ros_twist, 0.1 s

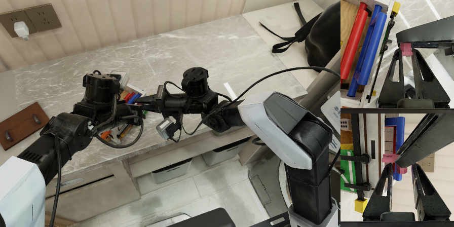R 446 -22 139, 44 87 -24, 16 18 97, 24. L 430 -4 144, 47 -53 -71, -56 -80 24, 14. Camera 81 10 675, 49 -16 -85, -31 -95 0

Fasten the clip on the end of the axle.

right_twist: {linear: {x: 0.002, y: -0.012, z: 0.010}, angular: {x: 0.02, y: -0.13, z: 0.04}}
right_gripper: {position: 0.000}
left_twist: {linear: {x: 0.000, y: 0.001, z: 0.004}, angular: {x: 0.00, y: 0.00, z: 0.00}}
left_gripper: {position: 0.000}
